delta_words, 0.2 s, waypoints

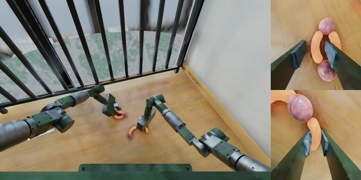R 72 899 378, -4 99 -12, 61 12 78, 20. L -129 899 515, 53 85 1, 0 0 -100, 42. Base. Camera 922, 0 77 63, 100 0 0

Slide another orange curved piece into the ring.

R close 15 L right 1 down 2 away 1 ccw 1 close 7 B500500500
